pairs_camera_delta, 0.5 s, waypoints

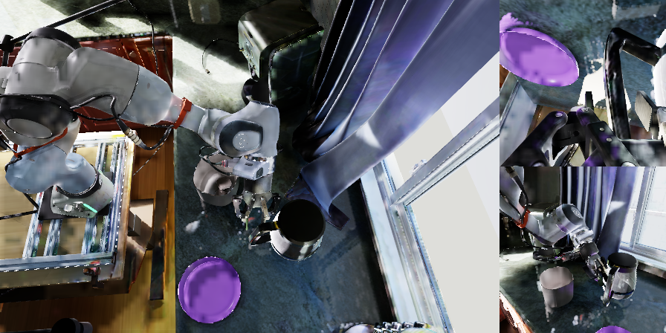R 14 167 913, -6 94 35, 97 -3 24, 47. Camera 1023, 0 -45 -89

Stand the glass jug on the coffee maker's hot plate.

position x=+0 y=+40 z=+19 rotation rx=+0.1 ry=+0.4 rz=-0.5 grip=-1
